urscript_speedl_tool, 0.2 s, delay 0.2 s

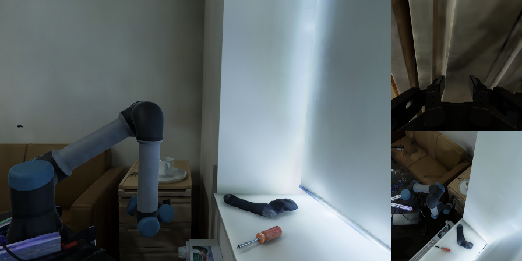R -253 589 1229, -47 34 81, 18 94 -29, 38. Camera 670, 0 13 99, 100 -2 0

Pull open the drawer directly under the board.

speedl(in_tool([0.002, -0.001, 0.008, 0.00, 0.00, 0.00]), a=5)
rq_move(139)
